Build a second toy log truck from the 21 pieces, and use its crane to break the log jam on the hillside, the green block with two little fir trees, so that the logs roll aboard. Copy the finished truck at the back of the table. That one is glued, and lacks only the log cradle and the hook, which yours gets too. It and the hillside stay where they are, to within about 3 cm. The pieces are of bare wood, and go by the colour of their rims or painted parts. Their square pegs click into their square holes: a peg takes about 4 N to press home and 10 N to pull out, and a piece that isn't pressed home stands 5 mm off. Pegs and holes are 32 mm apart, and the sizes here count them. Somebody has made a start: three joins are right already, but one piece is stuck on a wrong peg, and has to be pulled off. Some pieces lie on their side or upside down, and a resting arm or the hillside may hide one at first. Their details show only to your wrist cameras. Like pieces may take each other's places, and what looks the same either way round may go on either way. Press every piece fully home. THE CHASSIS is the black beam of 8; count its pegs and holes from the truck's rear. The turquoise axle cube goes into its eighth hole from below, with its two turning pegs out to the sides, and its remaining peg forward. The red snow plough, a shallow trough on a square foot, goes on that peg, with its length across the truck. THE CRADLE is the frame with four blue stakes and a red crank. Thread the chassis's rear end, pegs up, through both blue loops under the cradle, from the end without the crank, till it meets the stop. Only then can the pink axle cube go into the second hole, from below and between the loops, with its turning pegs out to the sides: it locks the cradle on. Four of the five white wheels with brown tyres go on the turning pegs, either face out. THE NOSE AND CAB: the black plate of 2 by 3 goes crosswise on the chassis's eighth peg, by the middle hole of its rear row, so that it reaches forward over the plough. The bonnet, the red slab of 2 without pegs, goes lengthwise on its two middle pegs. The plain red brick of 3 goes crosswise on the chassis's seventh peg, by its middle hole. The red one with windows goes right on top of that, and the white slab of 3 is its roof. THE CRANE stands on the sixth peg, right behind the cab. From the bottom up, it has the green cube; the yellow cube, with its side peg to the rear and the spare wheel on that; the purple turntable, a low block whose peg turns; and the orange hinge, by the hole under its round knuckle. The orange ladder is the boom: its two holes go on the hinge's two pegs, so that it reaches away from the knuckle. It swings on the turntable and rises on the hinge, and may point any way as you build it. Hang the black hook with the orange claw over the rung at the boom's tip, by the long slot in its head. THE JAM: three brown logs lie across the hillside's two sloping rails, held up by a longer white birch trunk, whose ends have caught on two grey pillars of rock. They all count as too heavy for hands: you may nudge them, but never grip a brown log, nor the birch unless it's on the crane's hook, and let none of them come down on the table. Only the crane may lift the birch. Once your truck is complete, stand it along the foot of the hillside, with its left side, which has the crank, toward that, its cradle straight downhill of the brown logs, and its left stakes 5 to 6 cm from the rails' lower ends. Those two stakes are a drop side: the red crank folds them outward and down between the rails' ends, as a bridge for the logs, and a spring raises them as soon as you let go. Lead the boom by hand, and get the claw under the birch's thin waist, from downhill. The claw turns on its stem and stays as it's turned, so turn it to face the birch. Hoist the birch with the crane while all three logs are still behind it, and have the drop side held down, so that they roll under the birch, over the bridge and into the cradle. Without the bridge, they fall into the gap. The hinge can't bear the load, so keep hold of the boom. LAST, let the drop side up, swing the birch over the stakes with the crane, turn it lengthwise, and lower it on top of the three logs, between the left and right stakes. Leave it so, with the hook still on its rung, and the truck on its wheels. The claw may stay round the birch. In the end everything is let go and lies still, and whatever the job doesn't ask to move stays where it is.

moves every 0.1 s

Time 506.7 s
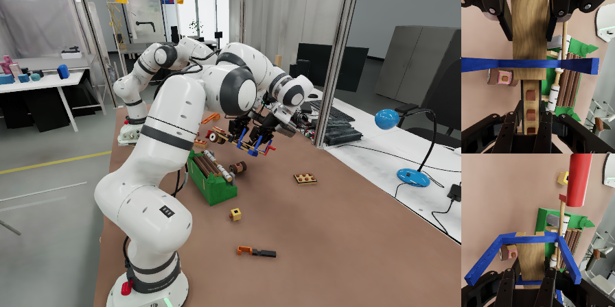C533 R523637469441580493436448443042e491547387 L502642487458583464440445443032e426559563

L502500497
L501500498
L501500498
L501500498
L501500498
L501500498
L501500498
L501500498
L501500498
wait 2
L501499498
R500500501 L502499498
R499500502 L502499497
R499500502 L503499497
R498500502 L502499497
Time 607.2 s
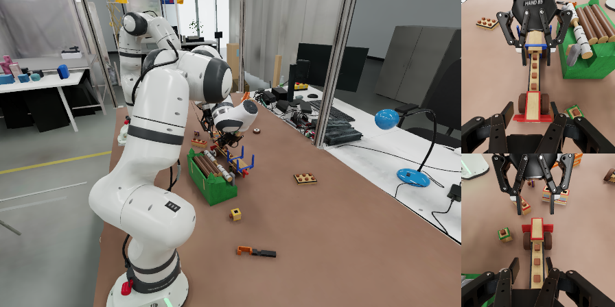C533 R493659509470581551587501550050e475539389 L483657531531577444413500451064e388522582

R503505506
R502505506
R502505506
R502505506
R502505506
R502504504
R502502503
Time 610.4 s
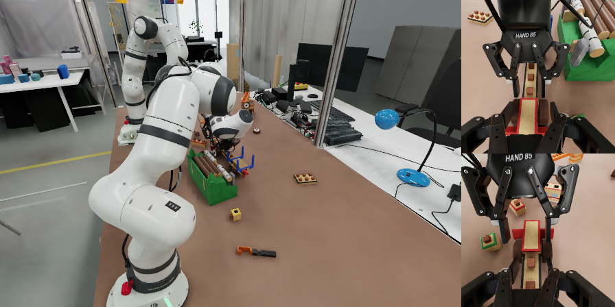C533 R490671519470579553587501549050e478551398 L485666524531577445413499451064e400528585

R498501501 L509504498
R498502501 L509504498
R498502501 L508504498
R498502501 L508504498
R498501501 L507505498
R498501501 L506504498
R498501500 L506504498
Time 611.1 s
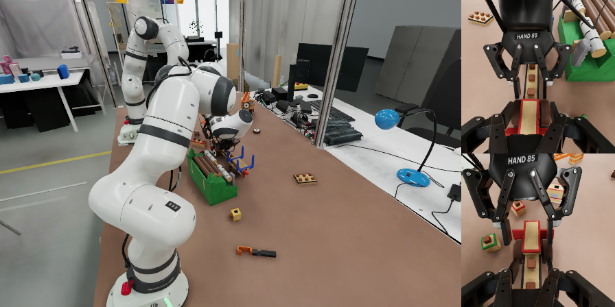C533 R489671520470579553587500549050e477551398 L486666524531577444413500451064e401529585

L506503499
L506503499
L505503499
L505503499
L505503498
L505503498
L505503498
L505503499
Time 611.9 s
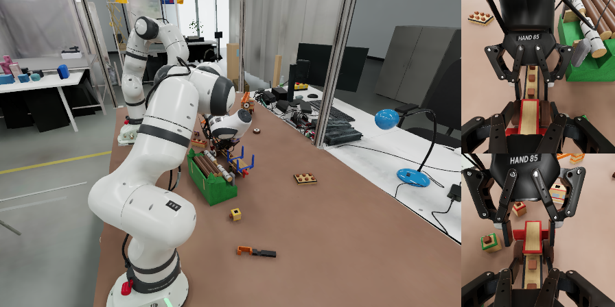C533 R489672520471580552587500549050e477551398 L486666524531577444413500451064e401529585

L505503499
L505503499
L504502499
L504502499
L503501499
L503501499
L503502499
L503502499
L503502499
L503501500
L503501500
L503501500
L503501499
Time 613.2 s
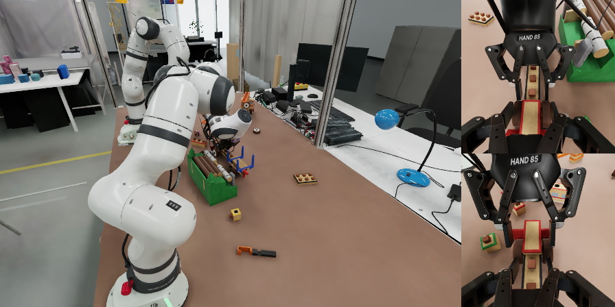C533 R489672520471580552587500549050e477551398 L486666524531577444413500451064e402529586

L502501499
L502501499
hold
hold
hold
R500500500500500501460 L501501500500501500460
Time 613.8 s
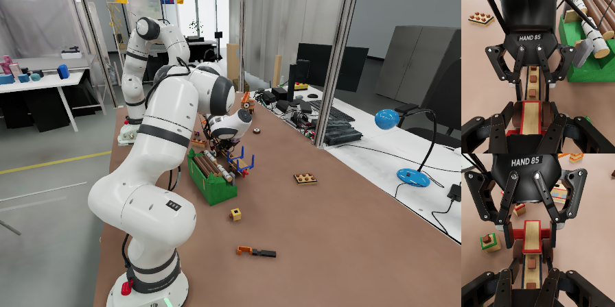C533 R489672520471580552587500549049e477551398 L487667524531577444413500451062e402530586

R500499500500500501460 L501501500500501500460
R500500500500500501460 L501501500500501500460
R500500500500500501463 L500500500500501500460
R500500500500500500469 L500500500500501500460
R500500500500500500469 L500500500500501500469
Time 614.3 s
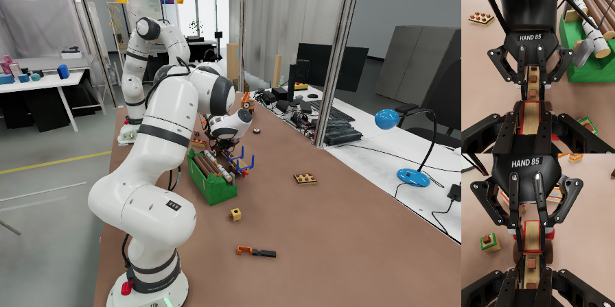C533 R489672520471580552587500549032e477551398 L487667524531577444413500451031e402530586

R500500500500500500469 L500500500500501500470
L500500500500501500470
hold
hold
hold
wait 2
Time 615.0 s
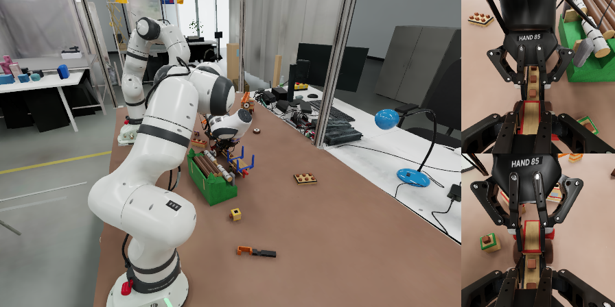C533 R489672520471580552588500548032e477551398 L487667524531577444412500452031e402530586

hold
hold
hold
R499501499
R500502499 L500500500
R499504498
